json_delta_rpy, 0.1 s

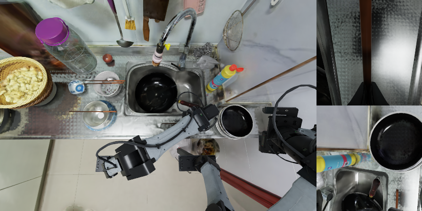R 190 -373 312, 45 -33 -83, -89 -6 -46, 98. L 217 -169 62, 5 -10 -99, -100 0 -5, 6. Camera 151 0 704, 25 -1 -97, 0 -100 1

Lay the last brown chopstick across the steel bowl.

{"right": {"grip": 1.00}, "left": {"position": {"x": -0.2, "y": -0.1, "z": 2.0}, "rotation": {"roll": -0.4, "pitch": -0.2, "yaw": 0.4}, "grip": 0.00}}
